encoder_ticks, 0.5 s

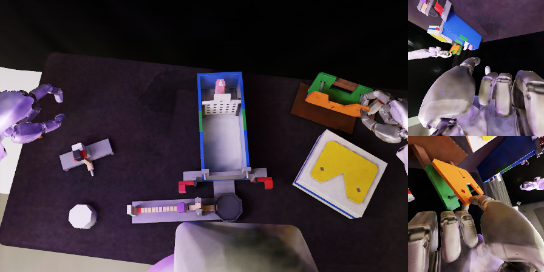R joints 107 -65 -46 76 -53 -23 27, 548 -325 179, 36 67 -65, -93 30 -21, 4, tips -51 -89 190, -45 -98 190, -28 -77 100, -9 -79 93, 10 -87 83. L joints 107 -97 -23 99 -79 1 18, 446 393 285, 34 -52 -79, 94 22 26, 26, tips -49 78 196, -47 112 196, -23 75 103, -3 77 97, 16 85 87. Camera 180 48 1045, 29 2 -96, 8 -100 0
3268,1306,1529,2909,1451,1788,2359,4,-51,-89,190,-45,-98,190,-28,-77,100,-9,-79,93,10,-87,83,3269,944,1789,3174,1150,2058,2252,26,-49,78,196,-47,112,196,-23,75,103,-3,77,97,16,85,87

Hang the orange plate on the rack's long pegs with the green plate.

3254,1304,1546,2908,1470,1798,2351,0,-51,-89,190,-45,-98,190,-28,-77,100,-9,-79,93,9,-87,83,3269,944,1789,3174,1150,2058,2252,29,-49,78,196,-47,112,196,-23,75,103,-3,77,97,16,85,87
